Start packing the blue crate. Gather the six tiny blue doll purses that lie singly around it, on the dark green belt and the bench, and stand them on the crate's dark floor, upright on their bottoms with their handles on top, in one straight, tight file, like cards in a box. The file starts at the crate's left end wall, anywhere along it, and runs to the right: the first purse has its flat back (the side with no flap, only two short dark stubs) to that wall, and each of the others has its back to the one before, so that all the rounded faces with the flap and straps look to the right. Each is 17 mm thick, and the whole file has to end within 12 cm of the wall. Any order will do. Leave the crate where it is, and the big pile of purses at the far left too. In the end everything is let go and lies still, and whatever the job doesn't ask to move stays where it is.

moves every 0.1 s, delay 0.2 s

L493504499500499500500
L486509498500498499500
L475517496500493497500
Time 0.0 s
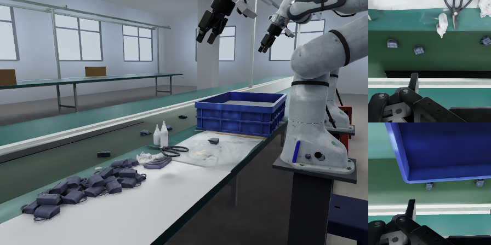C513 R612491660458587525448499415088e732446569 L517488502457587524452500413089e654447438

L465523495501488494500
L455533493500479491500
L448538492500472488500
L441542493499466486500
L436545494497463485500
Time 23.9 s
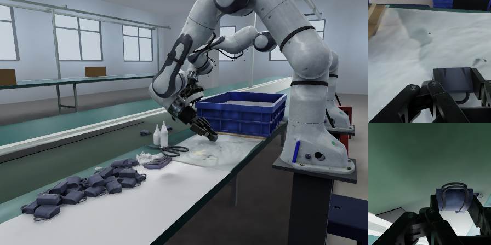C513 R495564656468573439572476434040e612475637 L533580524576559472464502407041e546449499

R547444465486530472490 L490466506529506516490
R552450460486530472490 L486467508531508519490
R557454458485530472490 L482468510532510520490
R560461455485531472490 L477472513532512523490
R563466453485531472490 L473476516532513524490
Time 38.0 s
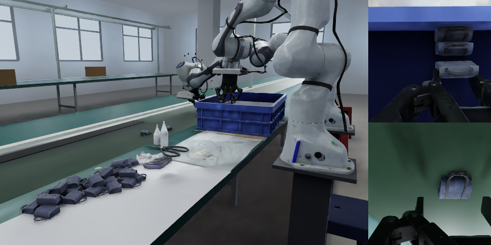C513 R528579713539581544425500566071e604491629 L554559583491598480410500543040e592427502

R498511508 L497512499
R497506505 L497510500
R497502504 L497509501
R497500503 L497509501
R497500503 L497509501
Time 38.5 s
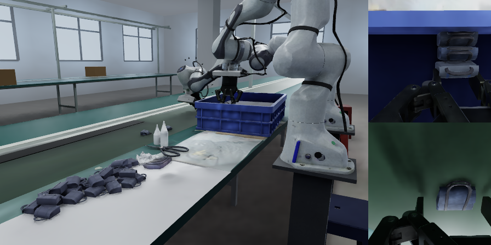C513 R529585716539581544425500566071e605495631 L554561582492598480409501542040e591427502

R497500503499500501493 L497509501
R497501502499500501493 L497508501
R498501502499500501490 L497506501
R499502501 L497503500
R500502499498500500460 L497500500500501501527
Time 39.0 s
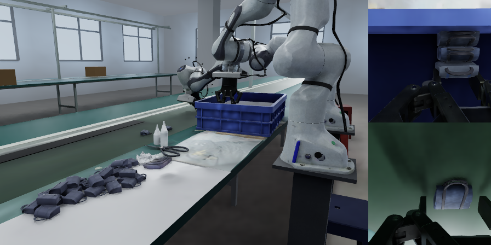C513 R528584716538581544425499566064e605496631 L553563582492598481409501542040e591427503

R499502498498500500460 L498498500500501501527
R499501497498499500460 L498497500500501501527
R500501496498500500460 L498497500500500501522
R501491495498500500460 L498488501500500501509
R501482494498500500460 L498479503
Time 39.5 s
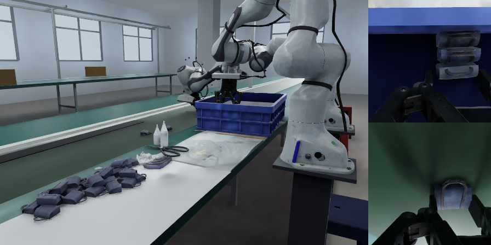C513 R528584717538581545425499566043e605497632 L553564582492598481410501543057e591428504

R501469492496499501460 L497467505500502501500
R502457489495499501460 L496457505500503501500
R505446481487499504490 L492449507500509501500
R510440473481499507490 L488446508501513501500
R514437461473498511490 L479445510501520501500
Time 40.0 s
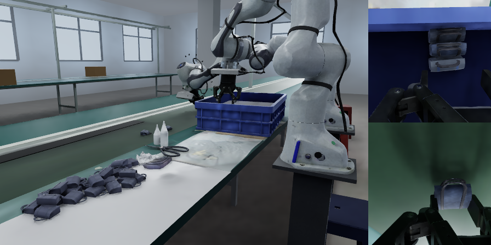C513 R526578717535582544424498564041e606492632 L551557585490598482411499545066e591427501

R518435451467497515490 L471446511502525501500
R521439439464496517490 L458451513502530502500
R523443431464496519490 L448456515502532503500
R526452424465495519490 L438469514501534505500
R527459419466495520490 L432480515501535506500
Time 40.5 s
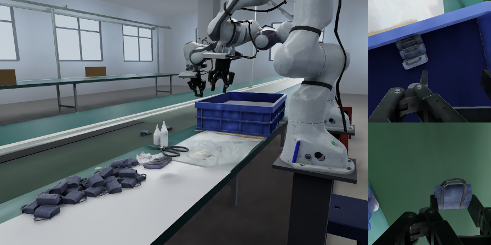C513 R525556707519597515421506561041e613469633 L541539591485598491428495569066e592424495

R529467416467495520490 L430499512501536506500
R531472416468495521490 L429514510500535507500
R533477417469496521490 L435529505499533507500
R535480419471497520490 L440537502498532508500
R536484420472498520490 L449542498498530508500
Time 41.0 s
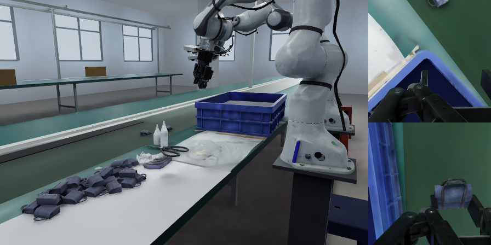C513 R529540682494596471415510552041e629447634 L515533593475597503467489594066e587425495

R536486421473498520490 L456544495498529508500
R538490420474499519490 L462549489498529509500
R540492418475499518490 L465552485498530510500
R541495417480500514490 L469554481497530510500
R542497416485500510490 L473555479497529510500
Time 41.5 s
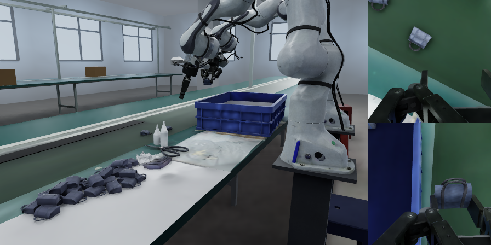C513 R535533659474576440411504545041e641436632 L497546591468594511504489599066e579429502

R542501415491501505490 L478551481497525510500
R543504414496502502490 L483546484497522509500
R542510416 L488539488498516507500
R542516418502503498490 L491533492498512505500
R540525421503503498490 L494523496499508503500
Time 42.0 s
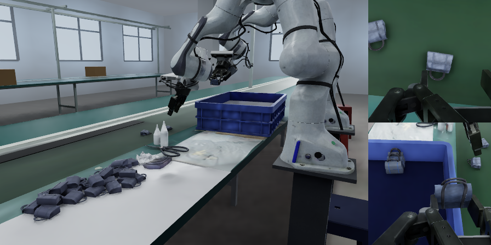C513 R544532629466555424409500541041e650429624 L485567582461589522542497591066e568437507

R538531425503503498490 L496516499499505502500
R534538435503503498490 L498508502499503502500
R531543443503503497490 L498503503
R527543455503503497490 L498501504
R523542464503503497490 L498500504
